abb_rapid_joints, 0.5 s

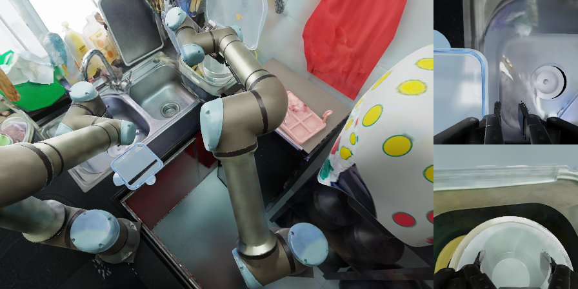R joints 112 -43 55 -111 -125 -110, 774 -12 181, 33 -49 -81, -77 -63 6, 70. L joints 84 -90 135 -135 -91 36, 384 396 57, 0 0 -100, 66 75 0, 24. Camera -107 -45 970, 48 2 -88, 6 -100 1
T_ROB_R: MoveAbsJ [112.2,-42.5,54.8,-111.4,-125.2,-110.4], vmax, fine, tool0;
T_ROB_R: g_MoveTo 70.3;
T_ROB_L: MoveAbsJ [84.1,-90.2,135.4,-135.4,-90.7,36.2], vmax, fine, tool0;
T_ROB_L: g_MoveTo 24.0;

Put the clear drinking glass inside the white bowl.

T_ROB_R: MoveAbsJ [112.2,-41.8,56.3,-113.4,-125.3,-110.3], vmax, fine, tool0;
T_ROB_R: g_MoveTo 29.8;
T_ROB_L: g_MoveTo 24.3;
